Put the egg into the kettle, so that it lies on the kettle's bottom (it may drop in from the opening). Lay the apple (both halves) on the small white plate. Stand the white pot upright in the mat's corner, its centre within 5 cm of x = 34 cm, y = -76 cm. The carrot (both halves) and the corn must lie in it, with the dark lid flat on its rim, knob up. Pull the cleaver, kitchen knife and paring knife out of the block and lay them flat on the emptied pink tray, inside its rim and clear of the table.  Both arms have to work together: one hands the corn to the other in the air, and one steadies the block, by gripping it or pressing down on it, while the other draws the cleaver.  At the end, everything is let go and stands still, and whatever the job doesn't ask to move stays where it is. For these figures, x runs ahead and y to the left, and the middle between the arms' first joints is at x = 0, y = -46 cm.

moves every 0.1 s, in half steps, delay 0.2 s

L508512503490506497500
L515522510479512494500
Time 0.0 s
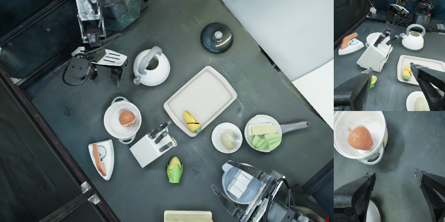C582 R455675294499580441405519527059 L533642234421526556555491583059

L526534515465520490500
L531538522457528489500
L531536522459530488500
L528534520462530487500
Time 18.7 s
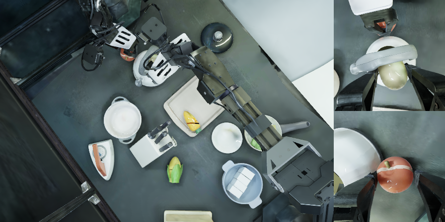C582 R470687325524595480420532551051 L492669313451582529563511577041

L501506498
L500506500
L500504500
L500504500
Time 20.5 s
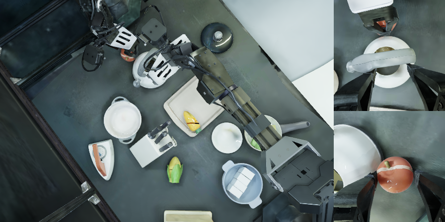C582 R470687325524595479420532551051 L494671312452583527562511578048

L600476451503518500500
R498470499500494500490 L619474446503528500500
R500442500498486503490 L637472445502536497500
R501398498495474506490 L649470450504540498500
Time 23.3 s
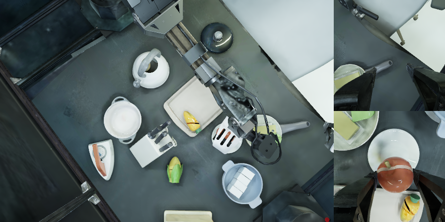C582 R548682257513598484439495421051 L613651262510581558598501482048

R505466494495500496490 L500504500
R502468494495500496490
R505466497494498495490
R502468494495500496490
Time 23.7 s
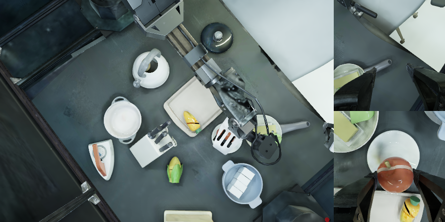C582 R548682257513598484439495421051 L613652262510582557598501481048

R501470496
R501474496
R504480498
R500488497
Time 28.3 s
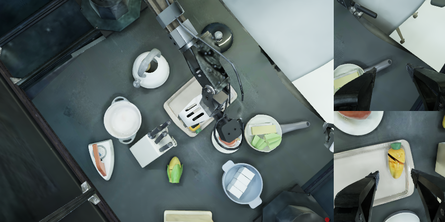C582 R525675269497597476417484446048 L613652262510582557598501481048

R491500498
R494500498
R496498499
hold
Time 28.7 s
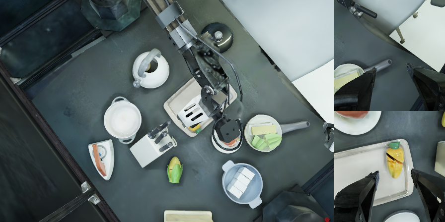C582 R524676269496597476417484447048 L613652262510582557598501481048

hold
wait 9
R501518496
R499534489
R497552485500500503500
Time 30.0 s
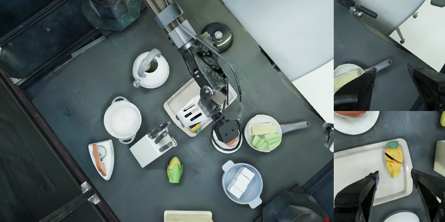C582 R523676269497597476417484447048 L613652262510582557598501481048

R493568487
R493572489
R495568491502502504500
R495550496
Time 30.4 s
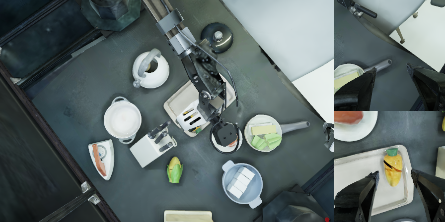C582 R523682266497597474417483448048 L613652262510582557598501481048

R496534499
R498524503
R498522503
R498522503
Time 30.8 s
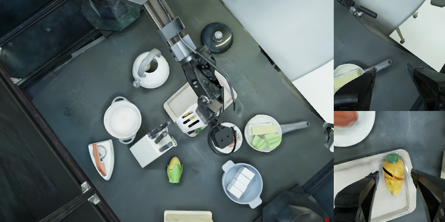C582 R523686265496596474416482449048 L613652262510582557598501481048

R498522503
R498516503
R499508502
hold
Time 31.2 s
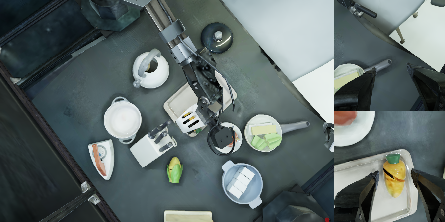C582 R523688265495597475416482448048 L613652262510582557598501481048

hold
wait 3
R500500500500500500470
R501500498500500500470
R501500498500500500483
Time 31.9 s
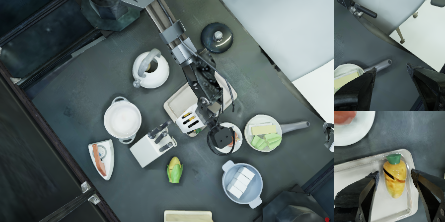C582 R523688265495597475416482448036 L613652262510582557598501481048

R500502500500500500488
R500502500500500500488
R500502500500500500488
R507486495498500499490
R511472489495500496490
R524448496497498495490
R538426504497496495490
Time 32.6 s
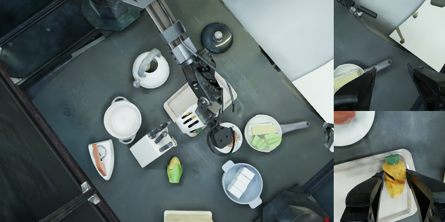C582 R523688265495597475416482448031 L613652262510582557598501481048

R519408512498498496490
R496398518500500497490
R456402539499504492490
R424410560499508489490
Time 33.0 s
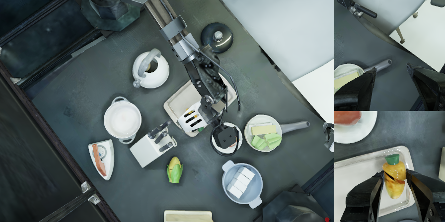C582 R523680267494597478416483449030 L613652262510582557598501481048

R394422567501514486490
R381432567502516484490
R372444539505520478490
R368454513507526475490
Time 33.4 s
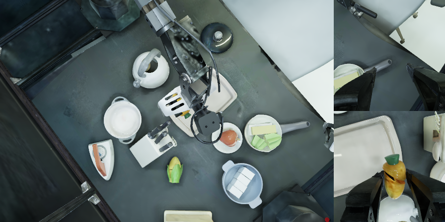C582 R507667278499598480411490455030 L613652262510582557598501481048

R365468477508532471490
R367480459509534469490
R379504450511532470490
R393522446511530470490
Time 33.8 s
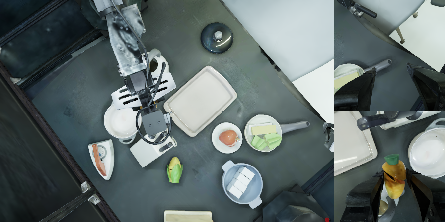C582 R483662276511598484404506471030 L613652262510582557598501481048

R439548457506520479490
R477564471501510488490
R506558482
R513550493
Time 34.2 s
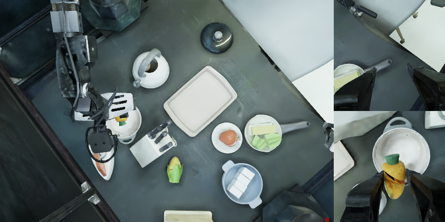C582 R468669269521597486403519487030 L613652262510582557598501481048

R511530499
R512512501
R510504503
R510504503
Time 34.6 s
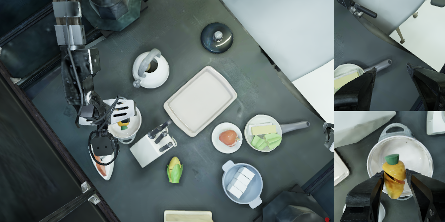C582 R468675268522597485403520487030 L613652262510582557598501481048

R510504503
R510504503
R510502503
R506502502
hold
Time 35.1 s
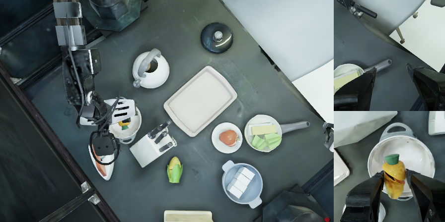C582 R469675268522596486403520486030 L613652262510582557598501481048

hold
hold
R503516500
R505534497
R508546496500498500490
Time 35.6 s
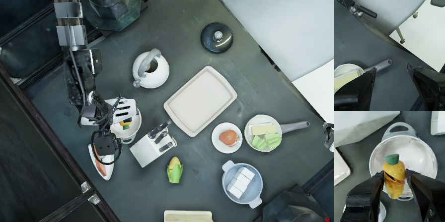C582 R469676268522596486403520486030 L613652262510582557598501481048

R508548496498496499490
R508546496
R508544496499498502490
R504528498
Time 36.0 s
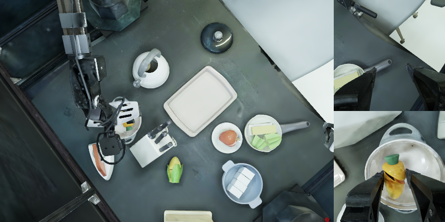C582 R470684268523596486403521484030 L613652262510582557598501481048

R503512500
hold
hold
hold
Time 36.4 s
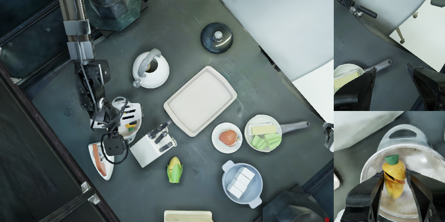C582 R471688267522596486403520484030 L613652262510582557598501481048

R500500500500500500514 L475502496509496505500
R500500500500498500511 L448500492519490508500
R498492499498500499507 L407498482533480516500
R498482499 L376498473544472522500
R488456493496502499500 L359496465545466528473
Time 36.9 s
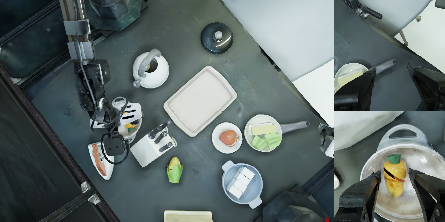C582 R471688267522596486404520483041 L606651261504576565599507486048

R480428487492502501500 L355498462542462531473
R487410490493500499500 L353500460532460533484
R497406498497500498500 L353500460524460534500
R516392487490492487466 L353502460512462533500
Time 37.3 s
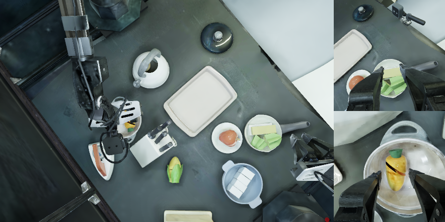C582 R471681268523597487404520481041 L580650255475554581596525513022

R529374470482484478466 L352500462508462529500
R541362448475480470480 L353506460501466524500
R544362435473478466500 L355506462500470520500
R556374422472476465500 L356506460499478517500
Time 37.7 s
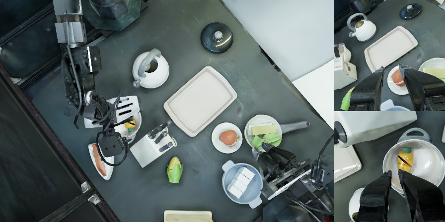C582 R476665266534593485409529471004 L553650248447541574583541537021

R571394416473476463500 L353498463500482516500
R565446431480480471500 L354496466504490514500
R555482444483484476500 L354494469507496513500
R534508466488492486500 L373500486508500509500
